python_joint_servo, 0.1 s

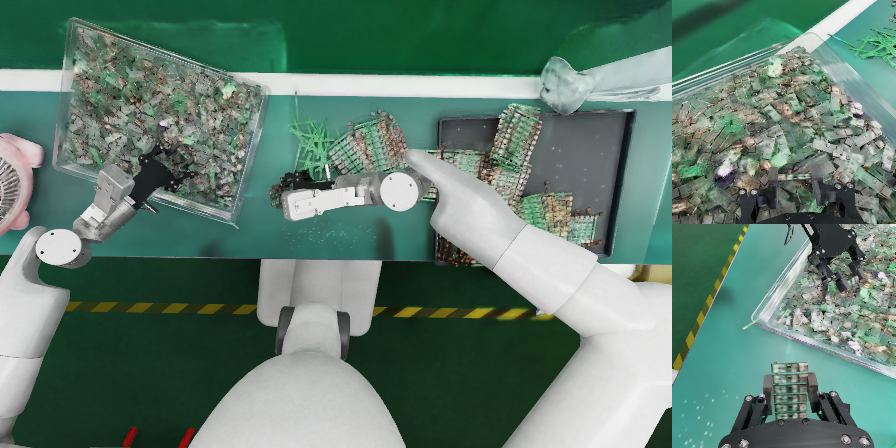R joints 75 28 -118 -87 57 -11 32, 296 96 80, -25 83 -50, 96 29 -1, 31. L joints 40 61 -3 -101 -40 0 -23, 343 316 40, 66 -48 -58, -60 -80 0, 31. Camera 418 8 725, -25 -4 -97, 13 -99 0
right.servo_j([1.305, 0.489, -2.068, -1.517, 0.999, -0.197, 0.562])
right.gripper.move(0.031)
left.servo_j([0.705, 1.066, -0.049, -1.764, -0.706, -0.006, -0.401])
left.gripper.move(0.031)

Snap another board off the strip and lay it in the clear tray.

right.gripper.move(0.000)
left.servo_j([0.699, 1.055, -0.042, -1.765, -0.703, 0.001, -0.384])
left.gripper.move(0.049)
